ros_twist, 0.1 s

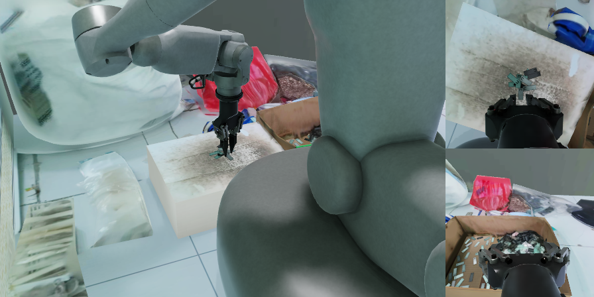R 418 -324 251, 78 23 -58, 29 -96 0, 97. L 355 178 147, 0 0 -100, 55 -83 1, 21. Camera -647 389 844, 81 -16 -56, -19 -98 0

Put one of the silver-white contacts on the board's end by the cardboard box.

right_twist: {linear: {x: 0.000, y: 0.000, z: 0.000}, angular: {x: 0.00, y: 0.00, z: 0.00}}
right_gripper: {position: 0.097}
left_twist: {linear: {x: -0.006, y: -0.001, z: -0.015}, angular: {x: 0.00, y: 0.00, z: 0.00}}
left_gripper: {position: 0.020}
